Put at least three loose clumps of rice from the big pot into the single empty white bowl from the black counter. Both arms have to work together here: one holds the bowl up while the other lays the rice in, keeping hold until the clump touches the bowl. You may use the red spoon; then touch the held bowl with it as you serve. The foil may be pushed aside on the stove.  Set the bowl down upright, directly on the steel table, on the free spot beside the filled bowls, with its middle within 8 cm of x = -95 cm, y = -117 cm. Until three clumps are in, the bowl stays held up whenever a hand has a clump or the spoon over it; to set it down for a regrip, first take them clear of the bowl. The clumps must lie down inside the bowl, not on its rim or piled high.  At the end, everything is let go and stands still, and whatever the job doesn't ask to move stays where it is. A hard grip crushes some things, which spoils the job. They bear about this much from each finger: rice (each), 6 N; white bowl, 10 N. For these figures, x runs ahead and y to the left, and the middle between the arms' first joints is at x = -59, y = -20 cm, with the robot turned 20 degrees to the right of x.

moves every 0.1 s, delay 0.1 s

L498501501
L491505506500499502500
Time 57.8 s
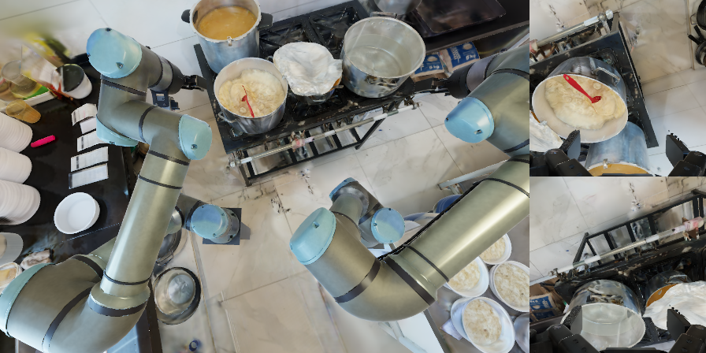C573 R618639358503587548400500506088 L437638365505587549400502505088

L479511512499498504500
L466518517498497506500
L452524520497497507500
L440531520497497509500
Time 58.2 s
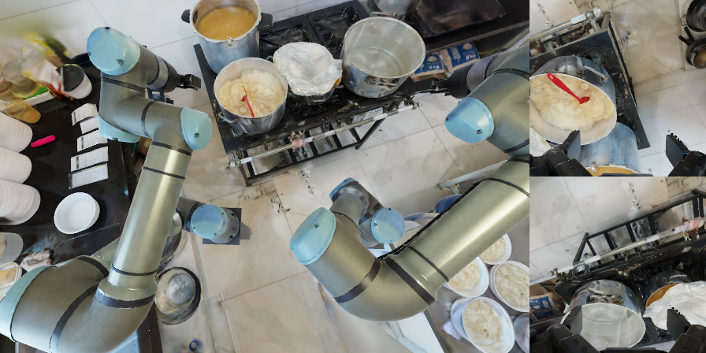C573 R618639358503587548400500506088 L429642369499588548400497503088

L426538518495496510500
L414544512494495510500
L402549504492495510500
L393555491492495510500
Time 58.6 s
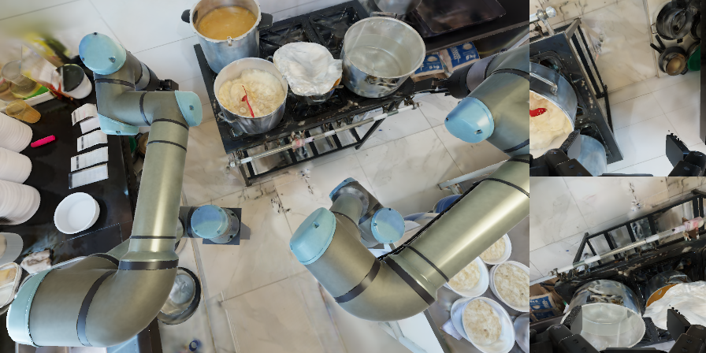C573 R618639358503587548400500506088 L401656375486589542401485498088

L387559477490495509500
L383563461489495508500
L384566445488495507500
L390568429488495506500
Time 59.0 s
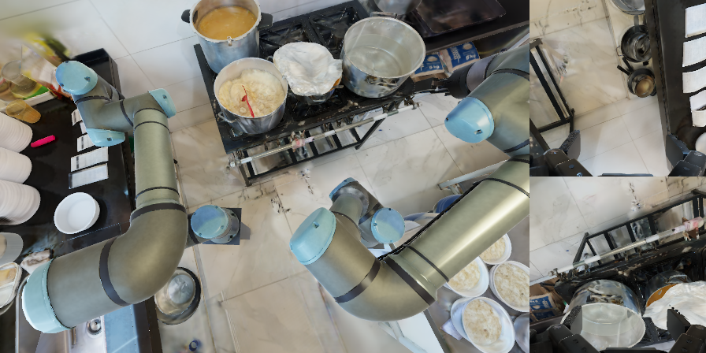C573 R618639358503587548400500506088 L361677365474592530404474495088

L398569415488495504500
L410567405488496502500
L423566398489496501500
L439561397490497500500
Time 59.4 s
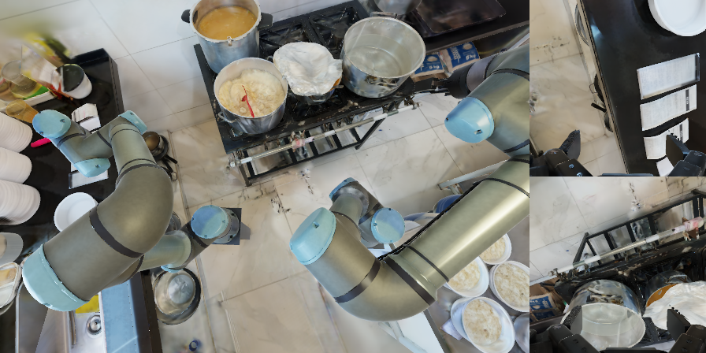C573 R618639358503587548400500506088 L325701335468594515405469494088

L452558398491497499500
L464551404492497498500
L476545416493497498500
L486536430495498498500
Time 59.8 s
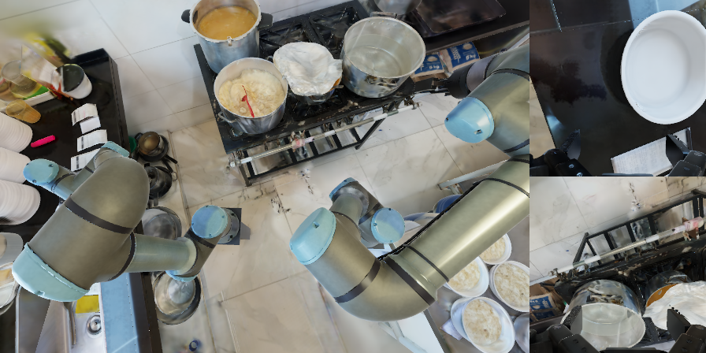C573 R618639358503587548400500506088 L309721299469595503405469493088

L492527447496499498500
L496516467
L499508486
L500502497
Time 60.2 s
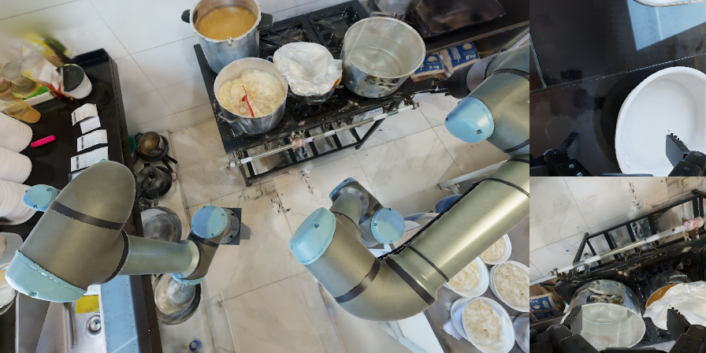C573 R618639358503587548400500506088 L306730282471596498405471493088

hold
hold
hold
L500504505500500500460
L500508509500500500460
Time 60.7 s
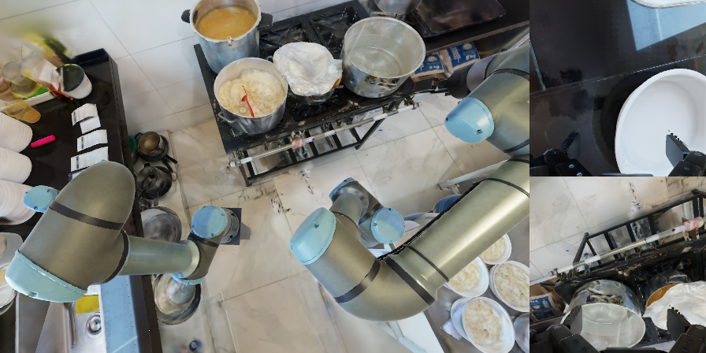C573 R618639358503587548400500506088 L306730281471596498405471493087

L500509511500500500460
L499511505499500500460
L497513502499500500467
L496517500500500500479
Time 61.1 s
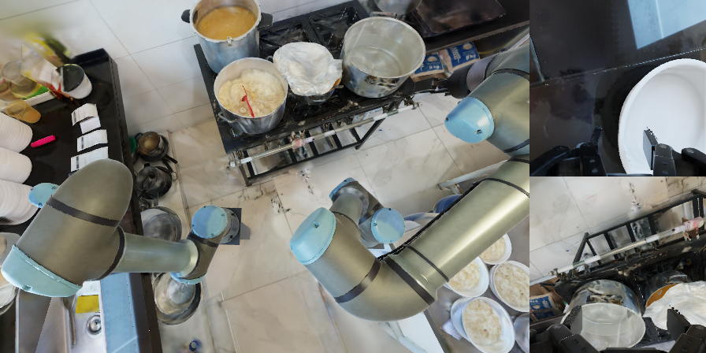C573 R618639358503587548400500506088 L306733284471596498405471493038

L495517500500500500493
L495516499
L496511499
L496507500
